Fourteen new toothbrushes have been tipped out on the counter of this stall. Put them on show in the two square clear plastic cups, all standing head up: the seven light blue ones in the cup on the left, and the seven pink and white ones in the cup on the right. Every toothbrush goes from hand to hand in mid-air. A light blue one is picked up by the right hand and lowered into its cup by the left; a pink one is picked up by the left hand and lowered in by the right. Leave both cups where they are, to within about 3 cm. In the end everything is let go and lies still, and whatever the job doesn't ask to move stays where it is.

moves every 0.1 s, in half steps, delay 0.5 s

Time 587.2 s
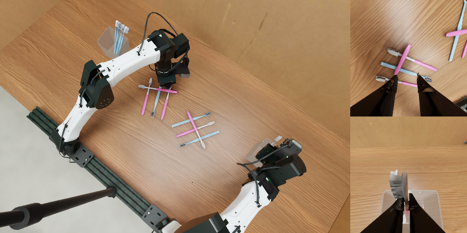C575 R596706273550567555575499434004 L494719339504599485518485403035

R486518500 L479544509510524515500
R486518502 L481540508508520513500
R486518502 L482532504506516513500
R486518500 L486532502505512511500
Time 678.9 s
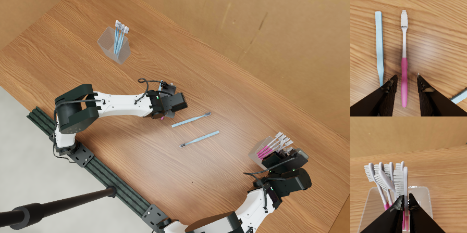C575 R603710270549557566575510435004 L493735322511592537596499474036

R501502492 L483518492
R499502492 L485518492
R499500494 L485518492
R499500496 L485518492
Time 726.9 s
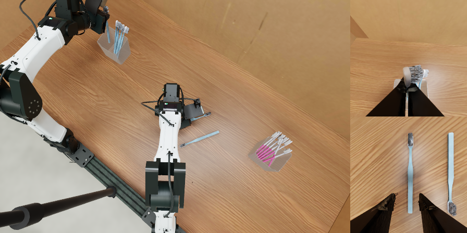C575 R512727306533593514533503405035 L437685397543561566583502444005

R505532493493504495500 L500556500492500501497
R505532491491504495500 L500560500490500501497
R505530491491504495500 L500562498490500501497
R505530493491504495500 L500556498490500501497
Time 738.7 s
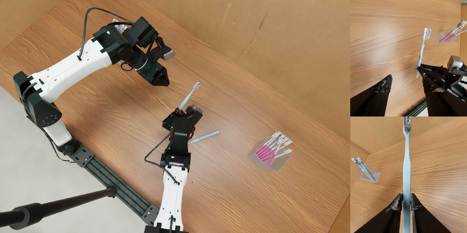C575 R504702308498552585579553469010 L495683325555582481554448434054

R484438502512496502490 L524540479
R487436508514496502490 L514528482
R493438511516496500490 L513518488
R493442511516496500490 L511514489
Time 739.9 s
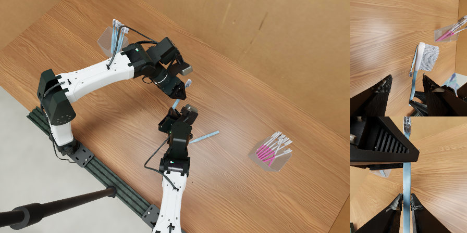C575 R499698307489548587581555480010 L508694319556579475551443435054

R490502503501494496490 L500492500
R490502501501494496490 L500492500501502496500
R492498499501494496490 L500492500
R494494501504494498490 L500492498
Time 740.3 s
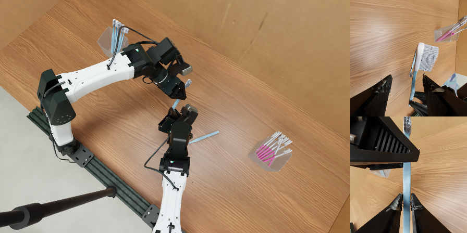C575 R499698307489548587581555480010 L508694319556579475551443435054

R496492501504494498490 L500492498
R496492499504494498490 L500492498
R494492499504494498490 L499492496
R494492499504494498490 L500492498
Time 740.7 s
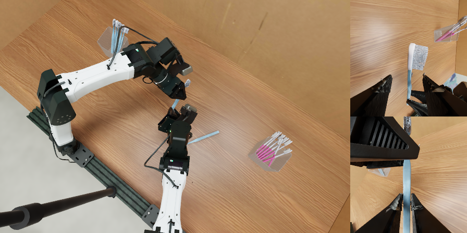C575 R499700308489549587581555480010 L508694319556579475551443435054

R494492499504494498490 L500492498
R496492499504496498490 L500492498
R494492499504496498490 L500492498
R494492499504494498490 L499492496
R494492499504494498490 L500492498
R494492499504494498490 L500492498
R494492499504496498490 L502490498
R494492499504496499490 L500490498
R494492499 L502490498
R494492499 L502490498
R496492499 L502490498
R494492499 L500490498
R494492499 L500490498
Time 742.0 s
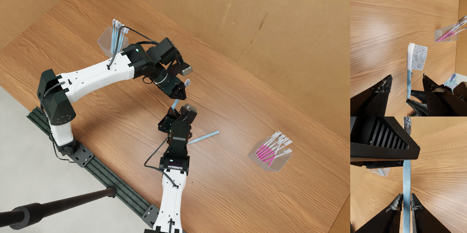C575 R499700308489549587582554480010 L508695319556579475551443435054

R496492499 L500490498
R494492499 L502490498
R494492499 L502490498
R496492499 L500492498
R494492499 L500492498
R494492499 L500492498
R496492499 L500490498
R494492499 L500490498
R494492499 L500492498499502496460
R496492499 L502492498499502496460
R496492499 L500492498499502496468
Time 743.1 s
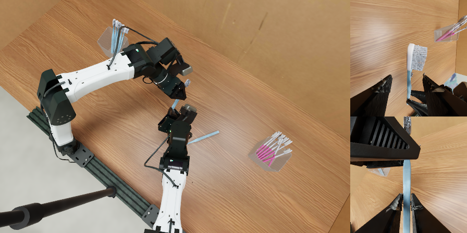C575 R499700308489549587582554480010 L508695319556579475551443435054

R494492499 L500494498502502498485
R496492499 L500494500
R496492499 L500496500
R496492499
R496492499 L500496502
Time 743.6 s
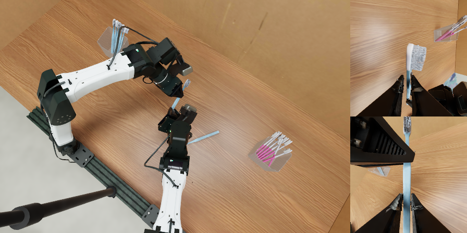C575 R499700308489549587582554480010 L508694319557578474550442435010

R496490499502496500526 L498496502
R496490499502496500526 L498496502
R497488494502496498518 L498498502
R499486492 L498496502
R501480480 L493488511
R504470467 L488480520502502498496
R506466465500502502500 L479462541510498499496
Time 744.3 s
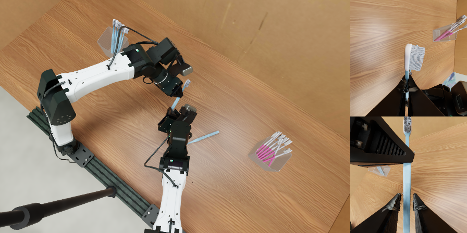C575 R499700308489548587582554480035 L508694319557578474550442436005

R510470468494506503500 L474442566517494494496
R513476474492508503500 L479436569521492493496
R524474481492512503500 L469438571526490495496
R532468486494516503500 L463436571530490494496
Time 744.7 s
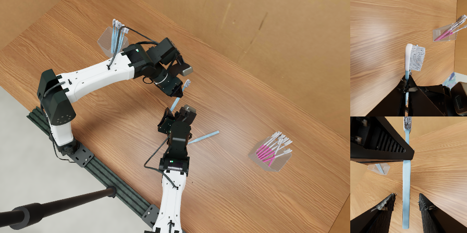C575 R498700305488550586582553481035 L507695318556579473550442436005

R539462491494518503500 L453432577531488494496
R533454502502514500500 L465432559527490492496
R537458505500516500500 L461432557529490490497
R544468500494518501500 L453438558531490492497
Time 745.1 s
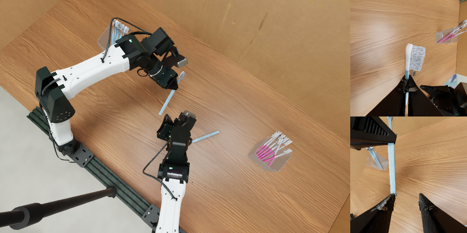C575 R498701298488558581581553475035 L503690327556580479553446435005

R552472499490522503500 L440440570533488492496
R541472507496516501500 L450456553526490497497
R541480509492516501500 L450468551524490499497
R545494506486518504500 L444474553524490499497
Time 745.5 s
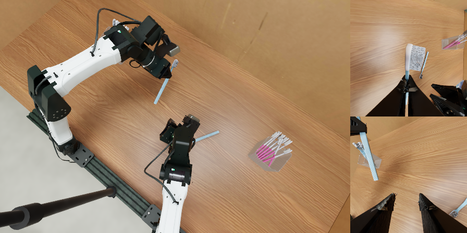C575 R501702295492564576579551466035 L497686336557581490557452433005

R555498505482522504500 L431472563528488498497
R543490509490518501500 L446470547524490499497
R544488511492518501500 L445468545524492499497
R547492508488520502500 L444468550526490499497
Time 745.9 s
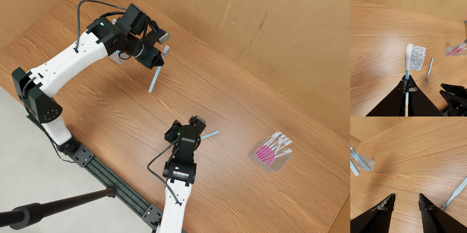C575 R506702294496570572576549457035 L490680345560580502559458431005

R555500507482522502500 L429470563528486500497
R544494511490518499500 L445472545522490501497
R544494511490518499500 L445470543522492499497
R547498508486520502500 L442470548526492499497
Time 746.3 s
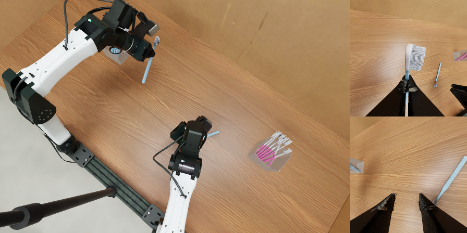C575 R511705292499578563572544446035 L482679353560579513563464431005

R558504509482524502500 L431468557528488498497
R557506507480524501500 L427466560528488498497
R555506507480524501500 L429466559528488500497
R556506509482524500500 L427468560528486500497
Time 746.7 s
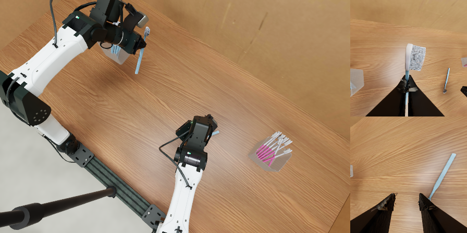C575 R517708292502585553566538436035 L474677362559576525566471431005

R545500508490520497500 L447472539522490501497
R543504507490520497500 L446472537520490501497
R545508504484520500500 L443468544524490501497
R551514506480522501500 L430466555526486501497
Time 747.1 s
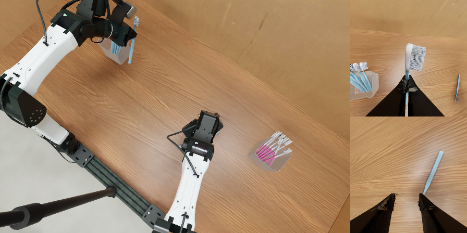C575 R522712291504591541560531426035 L465675372559572537570477432005

R543508507488518500500 L444472537520490501497
R539508507490518497500 L446478535520490501497
R537510505486520498500 L441480542522490501497
R541518505482522498500 L428480552524486501497
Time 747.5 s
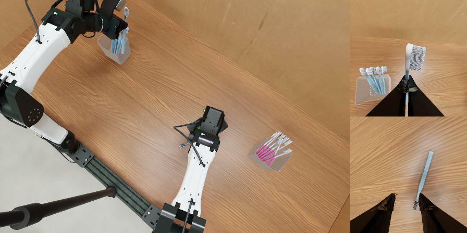C575 R527715290506595531554523419035 L457673380557567547574484434005

R535512506488518498500 L446482535518490502497
R531510506490518497500 L459512525514492502497
R529510506490518497500 L463538523514494502497
R529516506488520498500 L455554524512492502497
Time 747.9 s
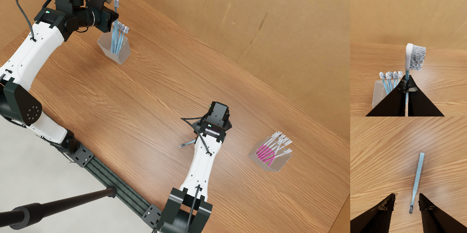C575 R532720290506598518547514413035 L447671390554561559578491438005

R525524503488518498500 L461566513506494501497
R523528503490516497500 L474576505
R521516503494512497500 L488558498
R519512506498510496500 L492558497
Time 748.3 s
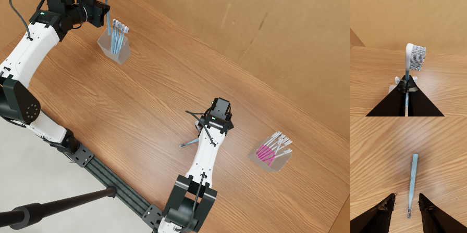C575 R534724290506599509542506409035 L440673396551553568581497441005

R517508508501508496500 L492560501
R517508508501508496500 L490576501
R515508504501506496500 L488588500492500503497
R514506500499506496500 L490562499494500503497
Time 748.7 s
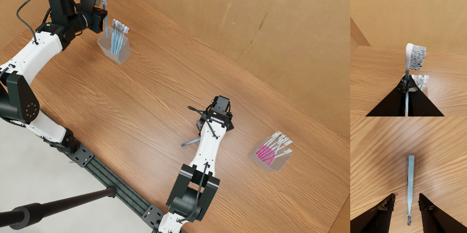C575 R535730289505600501537499407035 L436683398549551571583499444005

R512506498498506498500 L490552499
R511504495498506498500 L492544501
R509504495498506498500 L492552499
R512504496498506498500 L492548497494500501497
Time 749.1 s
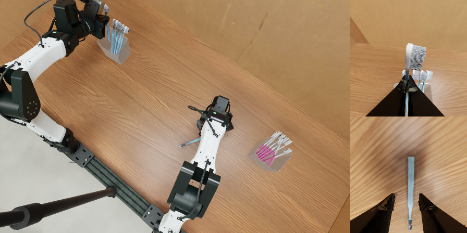C575 R536731290506600502536500407035 L436692398549550571583500443005

R509504495498506498500 L492538499
R510504497498506498500 L492530501
R509504495498506498500 L492532501
R512504496498506498500 L492536499
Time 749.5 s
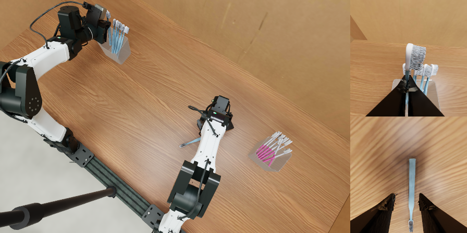C575 R536732291506600502536500407035 L435697398549550572582500443005

R512504496498506498500 L492532499
R510504497498506498500 L492530499
R510504497498506498500 L492528501
R509504495498506498500 L492524501
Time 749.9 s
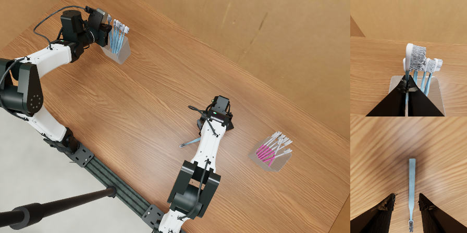C575 R536732291506600502536500407035 L435702397549550571582500443005

R512504496 L494520499
R512504496 L494516501
R510504497 L494514501496498501497
R510504497 L494514501
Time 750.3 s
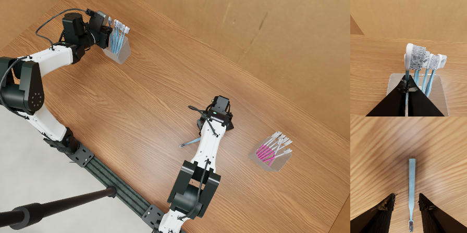C575 R536732291506600502535500406035 L435705397549551571582500443005

R512504496 L494514501
R512504496 L494514501
R510504497 L494514501
R509504495 L494514501
R509504495 L494514501
R511504495 L494512501
R512504496 L494508501
R509504495 L496504501
R510504497
R511504495
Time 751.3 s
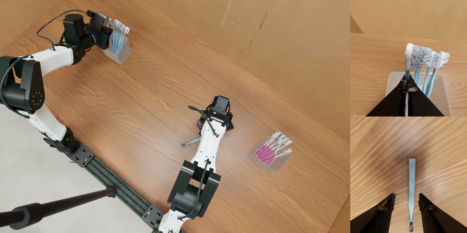C575 R536732291506600502535500406035 L435706397549551571582500443005

R510504497
R510504497
R510504497
R511504495
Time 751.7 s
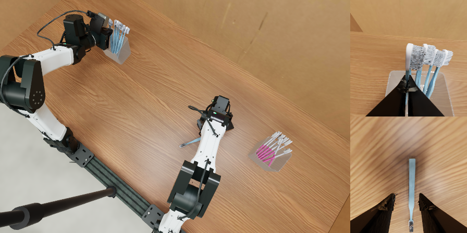C575 R536732291506600502535500406035 L434707397548552570583499444005

R511504495
R510502497
R510502497
R510502497
R510502497
R510502497
R508502497
R504498499
R502498502
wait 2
R507510495
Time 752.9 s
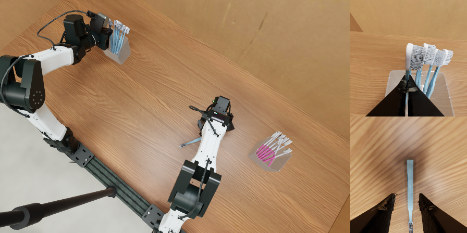C575 R537732290506600502534499406035 L434707397548552570583499444005

R511520491
R510526487
R502532484496496501500
R496530488496494501500
R495528491496492501500
R495526491496492501500
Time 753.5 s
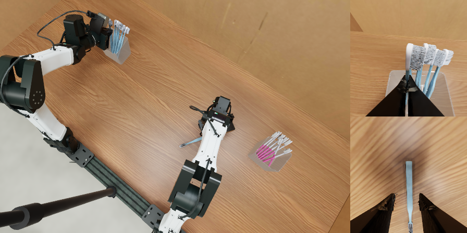C575 R538733290507600502533500405035 L434707397548552570583499444005

R495520491498494500500
R495518491498494500500
R493518493498494500500
R495514493498494500500
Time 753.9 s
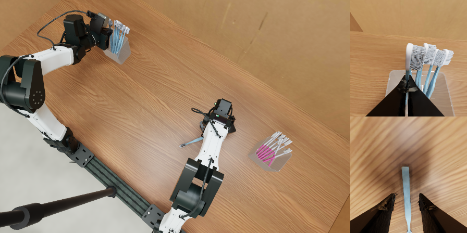C575 R539737289508600502532500405035 L434707397548552570583499444005

R495512493496494501500
R491514491496496502500
R489516491
R489516493
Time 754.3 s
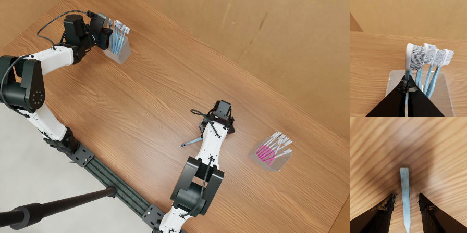C575 R539739289508600503533500405035 L434707397548552570583499444005

R491516491
R491516491
R491516491
R491516491
R491516491
R491516491
R491516491
R491512491496496502465
R491510491496496502465
R489508491496496502488 L500500500500500500521
R489506491496496502490 L500500500500500500521
R491506491496496502490 L500500500500500500513
R491506491496498502490 L500502500
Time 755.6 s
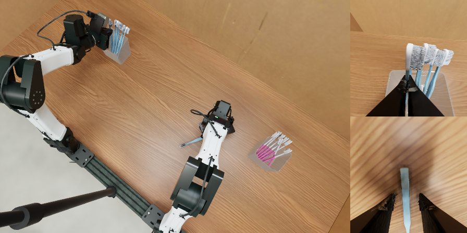C575 R539739289508600503533500405024 L434707397548552570583499444005

R500480502500498500490 L493482493502500500500
R509452511506498499490 L486464484504500499500
R512418519510498497490 L477434463507498495500
R515390524515498494490 L475396449513498490500
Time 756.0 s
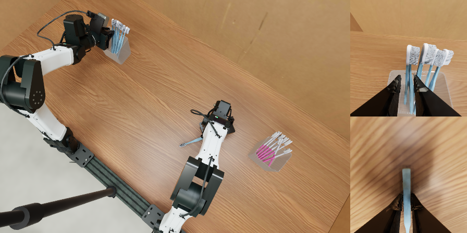C575 R539739289508600503533500405010 L434707397548552570583499444024

R508386529520502501490 L494386438516500484500
R502392530524508511490 L515402431518500480500
R496404529525514519490 L530430422511500478500
R491430523522510517490 L527452446508502483500
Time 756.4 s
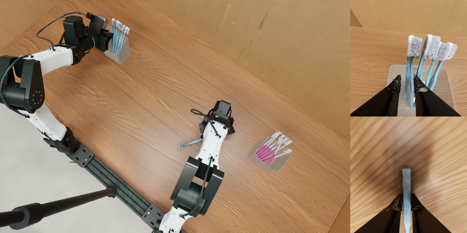C575 R539737288507600500532498405010 L432709395547555569584498445024

R480440531521508520490 L544454448508502483530
R470444534517508526490 L551462443510500481530
R465444541516510530490 L562466430509498479514
R474462536515508524490 L542466452508498483500
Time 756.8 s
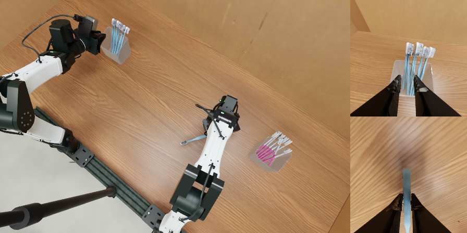C575 R540726289504600502530501405010 L429697385547549573585495448024

R474478534511508527490 L539468455506494483500
R472486530508512531490 L544470448508494481500
R470482536509514535490 L556470434507494479500
R474482532510510527490 L537468455506494483500
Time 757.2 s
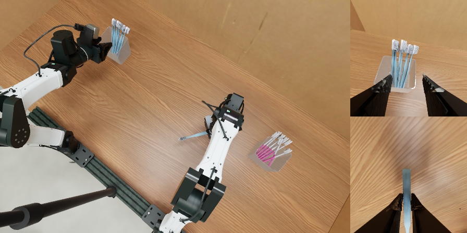C575 R538718292493599507523509403010 L436695373552543573584488447053

R472476536511510527490 L533470457506492481500
R471470540512512529490 L540470451507490479500
R468466546514514532490 L552474435505492477500
R474472536513512525490 L531474458506492481500
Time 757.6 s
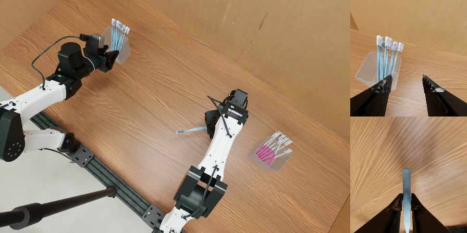C575 R534717295480598509516512402010 L444694364556538574583481447054

R470474536513512527490 L527472460506488481500
R469472540512514529490 L536472451505490479500
R465470545512514533490 L548472437505492475500
R470476534511510527490 L527472460505490479500
